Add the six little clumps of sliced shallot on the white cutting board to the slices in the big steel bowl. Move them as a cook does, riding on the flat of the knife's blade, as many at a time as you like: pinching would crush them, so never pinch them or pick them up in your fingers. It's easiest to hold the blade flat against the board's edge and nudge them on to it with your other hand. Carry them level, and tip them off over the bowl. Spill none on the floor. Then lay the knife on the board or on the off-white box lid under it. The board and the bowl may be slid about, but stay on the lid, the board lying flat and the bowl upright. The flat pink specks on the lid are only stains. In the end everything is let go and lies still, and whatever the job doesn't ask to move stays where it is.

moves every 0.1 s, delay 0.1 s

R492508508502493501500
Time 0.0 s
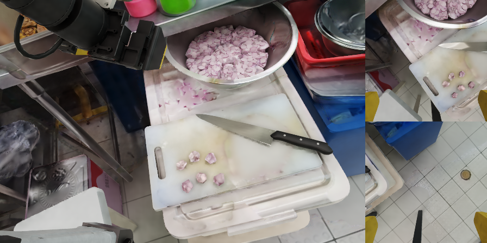C556 R592568273518590541592499461094 L467568330518590539592499460094

R485515515503485501500
R478521521504478502500
R473520527507474502500
R472518529509473502500
R472517530510473502500
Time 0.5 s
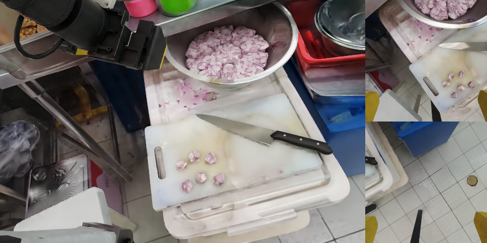C556 R586578279506590544598503481094 L467568330518590539592499460094

R472515530510472502495
R472515530510472502495
R471517530510472502500
R471520530509472503500
R471522530508471504500
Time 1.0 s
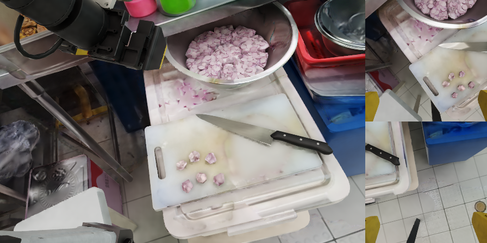C556 R577586288489586550599505513090 L467568330518590539592499460094

R471521530508471504500
R470521529509471504500
R468521527509471504500
R468521526509471504494
R468521526508472504494
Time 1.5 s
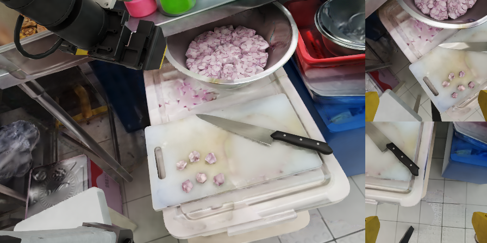C556 R568596298470582549589506544088 L467568330518590539592499460094

R469521526508472505500
R468522525508472505500
R468521524508471505500
R468518524509471505500
R476507518508479505500
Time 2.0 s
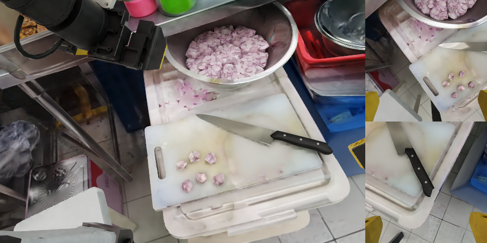C556 R559608307453579539570506571085 L467568330518590539592499460094

R478503518508481505500
R479502516507482505500
R478505517506481505500
R482505510504486505500
R483504506503488505495
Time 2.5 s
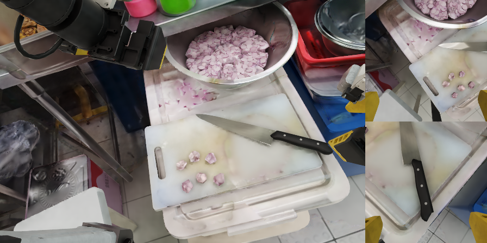C556 R554612314446576535556502583085 L467568330518590539592499460094

R484501505503489505495
R484501506502489505500
R485503505501490505500
R485503504501491505500
R485502503500491506500
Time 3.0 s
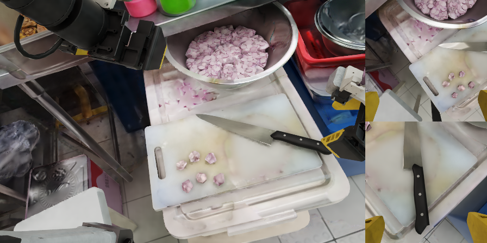C556 R552614317442575532546498589081 L467568330518590539592499460094

R485502503500491506500
R486501502500492506500
R488500498499494505500
R489498497498496505500
R490497497498497505500
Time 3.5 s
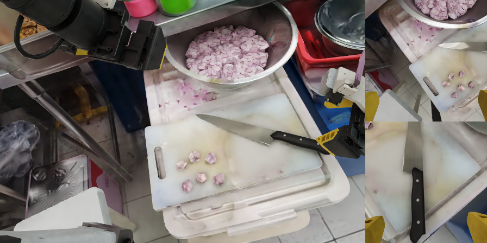C556 R550616319440574530541496591081 L467568330518590539592499460094

R491497497498497505500
R491498497497497505500
R492498497498498505500
R494500497498499504500
R497500497
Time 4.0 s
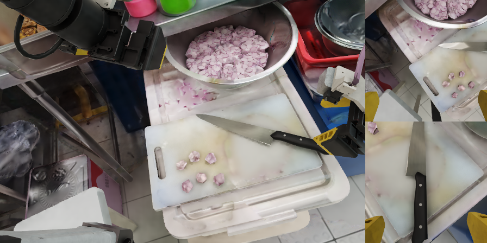C556 R548615319436572528539499592081 L467568330518590539592499460094

R499501498
R500502499
hold
hold
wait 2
R498516499500501499486
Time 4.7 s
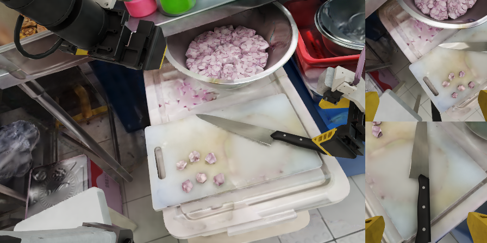C556 R548615318435571527538500592081 L467568330518590539592499460094

R496529499500501499486
R496529499499501499492
R497528503500502499488
R499524506502503499488
R499523505502503499494
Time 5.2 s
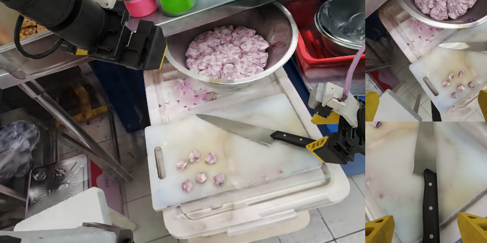C556 R546625317435571526538501592056 L467568330518590539592499460094

R499522504501503499500
R499518505501502499500
R500514505
R500510504
R500510503501502498494
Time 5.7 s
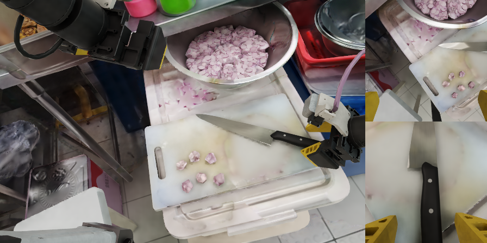C556 R545631317435571527539501592056 L467568330518590539592499460094

R500511502500502498494
R500512501
R501513502
R501511501
R501508501
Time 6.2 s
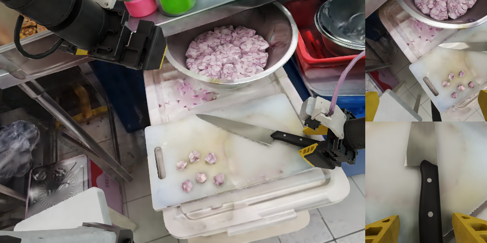C556 R544634318435571527539501592051 L467568330518590539592499460094

R502505500
R502504500
R502504500
R502504500
R502503500
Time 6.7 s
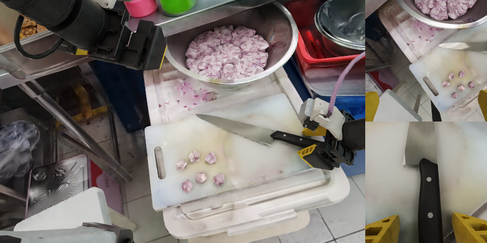C556 R544635318435571527540501592051 L467568330518590539592499460094

R502502500
hold
hold
hold
R500499500501500501460
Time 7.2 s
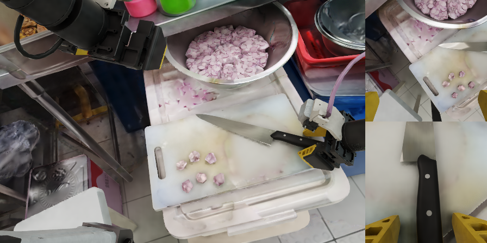C556 R545635318436572528540501591051 L467568330518590539592499460094

R500499500501500501460
R500499500500500501469
R500499500500500501478
R500499500500500501478
R500499500500500501478
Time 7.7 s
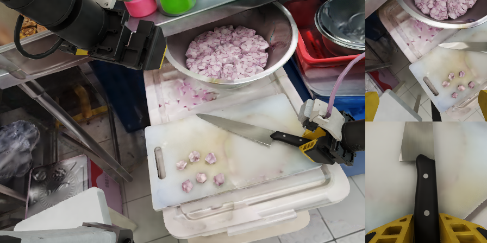C556 R545636318436572528540501591023 L467568330518590539592499460094

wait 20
R502488500 L505511494501507502489
R505477499 L509522488501513504489
R510465499 L512530482502519506483
R516454501 L514527482504522506489
R519451498504503499490 L514524484506523506484
R519453493505506499490 L515525486506523506489
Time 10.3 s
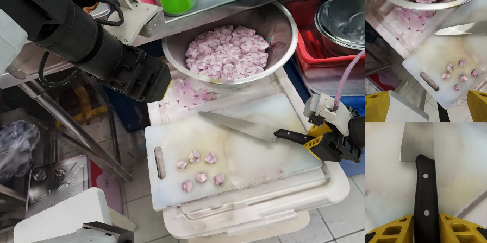C556 R548629318436572527542503591023 L471580322520592534581504442068

R515465485504512499490 L515526486506523507483
R513477479503517500490 L514527487506523507488
R512489476501522500490 L514527487506523507483
R514492481502525499490 L513527487506523506489
R518491487505528498490 L514527486506523506484
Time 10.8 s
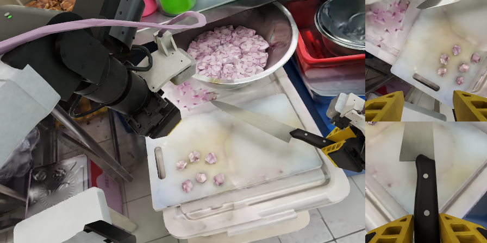C556 R551623307440571537557506582023 L477593315522593529559511420041

R521491490506529496490 L514527486505523506489
R524491491506530495490 L514527486505523506483
R525491493506530495490 L514528486505523506488
R526492492506531495490 L514529486505522506484
R527492491506532495490 L514528486505522506490
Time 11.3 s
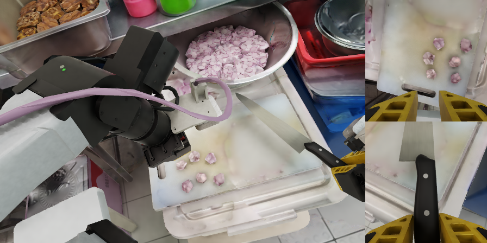C556 R553623296454571553580506560023 L482607307522594525531517407014

R528493493506530495490 L509517493505515504495
R530494496506529494490 L505506499505508502500
R534499505506524494490 L502499503504503500500
R534503511506518494490 L500498502503502499500
R532503515506513494490
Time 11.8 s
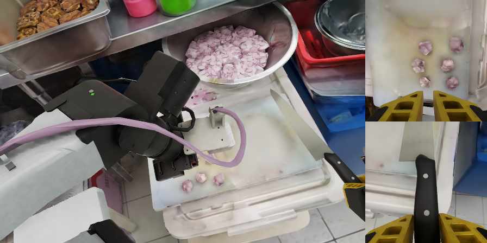C556 R558625290468571562592507539023 L485611305522594525519521404009

R528503515506509493490
R524501514507507493490
R522500514507505493490
R521499513506504493490
R519498513506504493490
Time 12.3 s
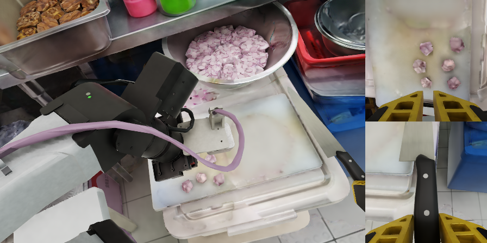C556 R564630292473572564595507532023 L485611305523594526517522404009

R518497513507503493490
R518495514508502492490
R518494513507502493490
R515492512507502493490
R512490512507502493490
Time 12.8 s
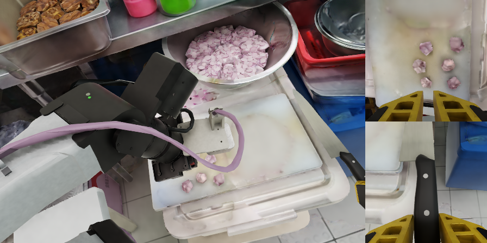C556 R566632293474572564595507530023 L485611305523594526517522404009

R511488512508501493490
R511489512507501493490
R511489511507501493490
R510490510506502494490
R509492508505502495490
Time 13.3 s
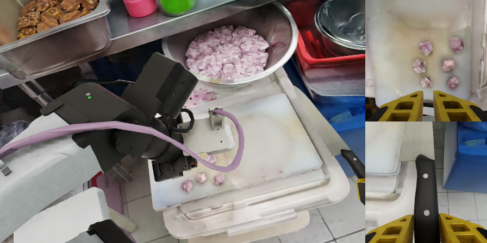C556 R567631295476570567595504531023 L485611305523594526517522404009

R508494505503502496490
R506495503502501497490
R504497501
R502497501
R500498501
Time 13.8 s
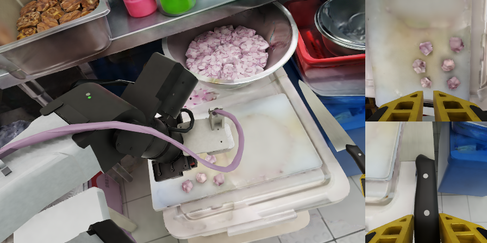C556 R569630296479570569595500530023 L485611305523594526517522404009

hold
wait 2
R497505501 L502508495495494501500
R494510501 L503516491491489501500
R492516501 L504523487487484502500
R489523499 L505527485485482503500
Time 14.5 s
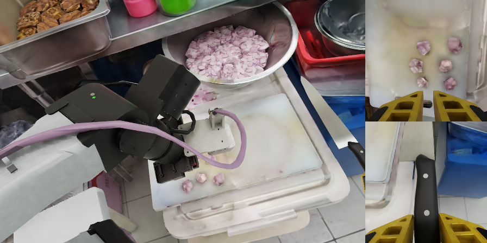C556 R570629297480568571596497529023 L485613304521595523522518404009

R487528495496500503490 L506526486485480504500
R487527494495501503490 L506525487486479505500
R491519494497501503490 L505517491490484504500
R491516494497501502490 L504515492492485504500
R491515493497501502490 L504514492493486504500
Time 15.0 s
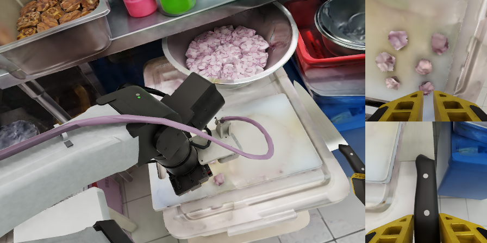C556 R567634298480568571595497530023 L487622298511599509542503409009

R491517493496501502490 L504516491493487505500
R491517492496501503490 L503512493494490504500
R492517491495501503490 L502510494495492504500
R492516491496501503490 L502509495496492504500
R492516491496501503490 L503510494496493505500
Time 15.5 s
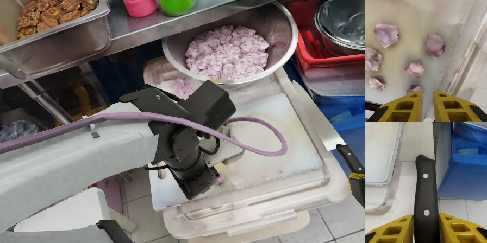C556 R566635298481567571595496530023 L488626296507600503551499414009

R491516490495501503490 L503510494496493505500
R491516490495500503490 L503509495496493505500
R491516491495500503490 L502508496497493505500
R492516491495500503490 L502505497498495503500
R492516490495500503490 L502502499499497502500
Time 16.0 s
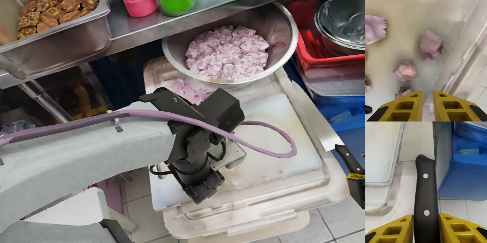C556 R566635299481567571595496530023 L488630294502600498557497418009

R493515490495501503490 L502501500
R493514490495501503490
R493514491495501503490
R494512492496500502490
R497508495
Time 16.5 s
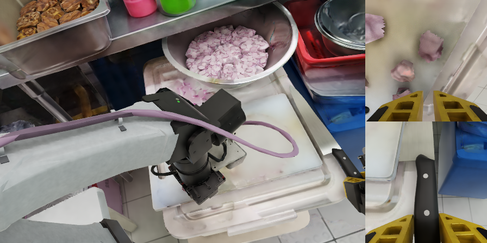C556 R564638297479569569596499530023 L488631294501600497559497419009

R499503498
L501498502
L501498502
hold
hold
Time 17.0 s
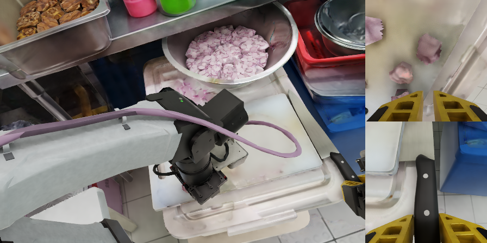C556 R564639296479570569596499529023 L489630294501600498559497419009

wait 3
L500509499497499505500
L502518499493498509500
L505519501493497509500
L508515505495497507500
L512506509498498503500
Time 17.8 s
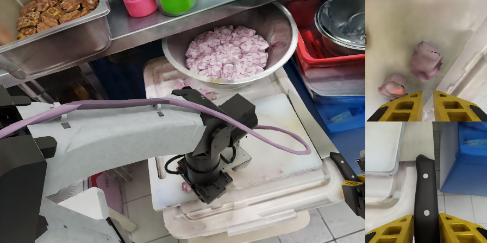C556 R564639296479570569596499529023 L490636294491599489561497421009

L515503513
L515502513501500500500
L515501513501501499500
L515501513501502499500
L516501514501503499500
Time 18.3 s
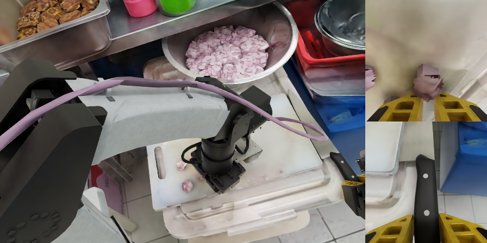C556 R564639296479570569596499529023 L497636299491599489561497421009

L516501514501504498500
L516501514501505498500
L516501514501506498500
L517501514501507498500
L517502513501509498500
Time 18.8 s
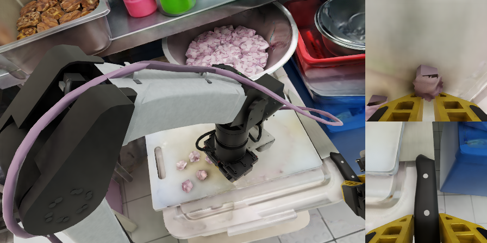C556 R564639296479570569596499529023 L504636305494599491558496419009

L517502512501510498500
L518502511501510498500
L518502512501509498500
L518502511501508498500
L518502511501508498500
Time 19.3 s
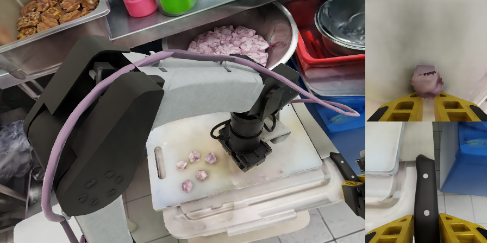C556 R564639296479570569596499529023 L512636310496600493551496414009

L518502510502508498500
L519502510502508498500
L519502510502507498500
L519502511502507498500
L519503511502506498500
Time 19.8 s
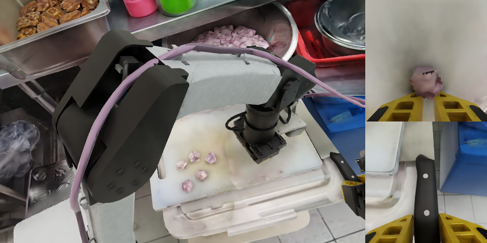C556 R564639296479570569596499529023 L519636314499600496545497411009

L519503510502506498500
L519503509502506498500
L519503509502506498500
L520503509502506498500
L520503508502506498500
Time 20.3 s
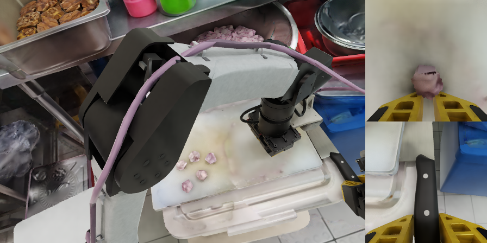C556 R564639296479570569596499529023 L528636318503600499539498408009

L520503507502506498500
L520503506502505498500
L520503507502505498500
L520503507502505498500
L520504507502504498500
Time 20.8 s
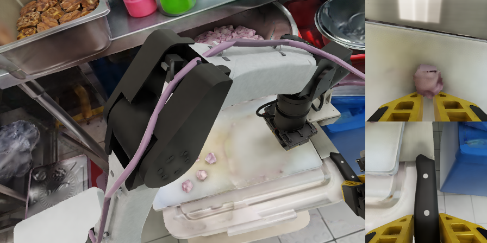C556 R564639296479570569596499529023 L537636321507600502535499406009

L519505506502504498500
L518506506502503498500
L517506506502502498500
L518506507502501498500
L519506508502500497500
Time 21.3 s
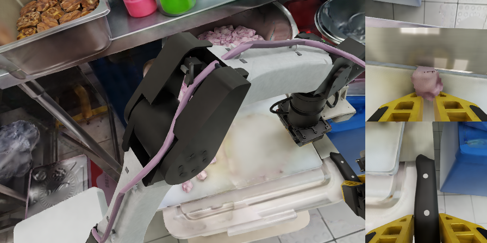C556 R564639296479570569596499529023 L544636323510599503533500405009

L518505507502500497500
L517506507502499497500
L512506505
L508506504
L501496504501500498500
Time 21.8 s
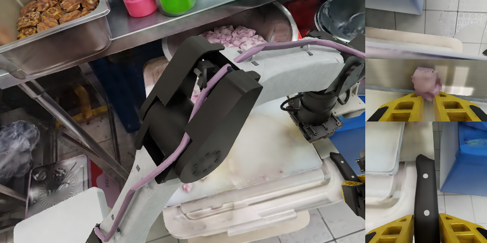C556 R564639296479570569596499529023 L549636325512599505533501406009

L499485506502500497500
L491471503503500496500
L484456499505501494500
L485458499505501494500
L490468502504501495500
L495485505503500497500
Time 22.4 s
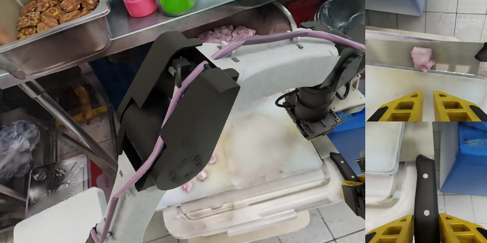C556 R564639296479570569596499529023 L547626323517598508532502405009

L495498505
L495500505
L495500505
L495499504
L498497503
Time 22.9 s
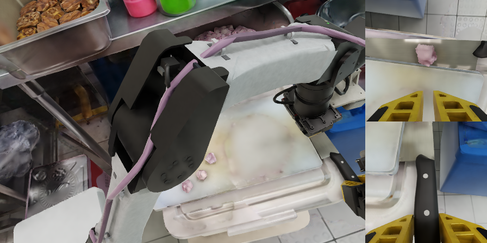C556 R564639296479570569596499529023 L545627324515599508533502406009

L501495502
L503494502
L502494501
L502495501
L501497500
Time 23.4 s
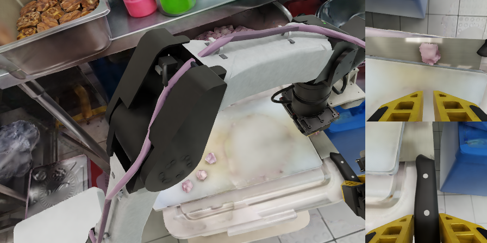C556 R564639296479570569596499529023 L545626324517598509533503405009

hold
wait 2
L486500495499503502500
L471500491499506504500
L459499487499509505500
L470497492499507504500
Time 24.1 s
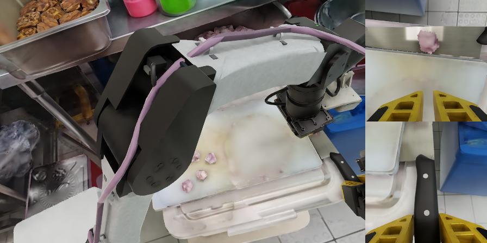C556 R564639296479570569596499529023 L538626322514599507529503404009

L471497492499508503500
L469500490499509504500
L458503485498511506500
L469501490499508504500
L470500491499509503500
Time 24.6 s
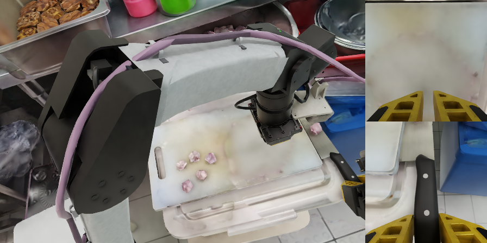C556 R564639296479570569596499529023 L525624318511599506519504402009

L467501489499509504500
L458503486498511505500
L469501490499508503500
L469501489499509503500
L467502488499510503500
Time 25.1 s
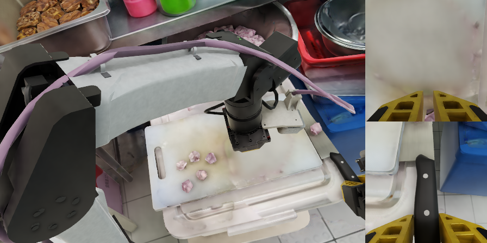C556 R564639296479570569596499529023 L513623315509599506511505401009

L458503485499511504500
L470502489499509503500
L470501489500509502500
L467503488500510502500
L457504484500511502500
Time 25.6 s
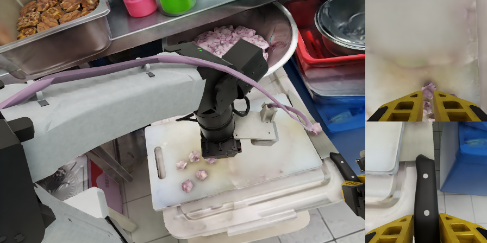C556 R564639296479570569596499529023 L498622311508599507500507400009

L470502489500509502500
L472501489502510501491
L470503488502511501491
L464504486502510501500
L470502488503510501500
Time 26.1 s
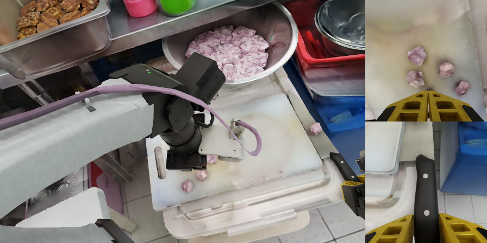C556 R564639296479570569596499529023 L484621307510599513491514401000

L484510491497508504500
L494518492491506506500
L499522494488503507500
L500517495490502506500
L501513496492501504500
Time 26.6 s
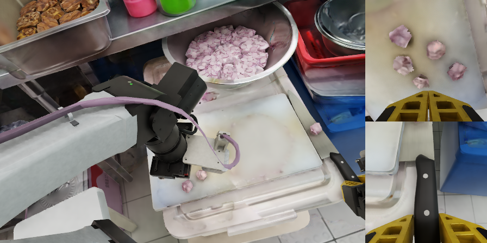C556 R564639296479570569596499529023 L480625305506600508484509402000

L502510498493501503500
L503511498493500504500
L504511498493500504500
L505510499493500503500
L504509500494500503500
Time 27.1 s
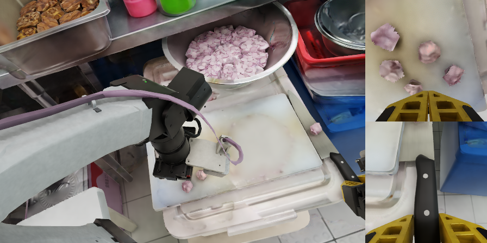C556 R564639296479570569596499529023 L479629304501600502484502401000

L504506500495500502500
L504504499496500501500
L504502499
L503502499
L503502499
L503502498
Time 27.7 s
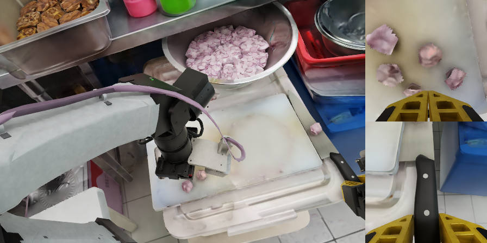C556 R564639296479570569596499529023 L480630305500600500484500401000

L503502498
L502501497
L501500496
L501500496
L500500497
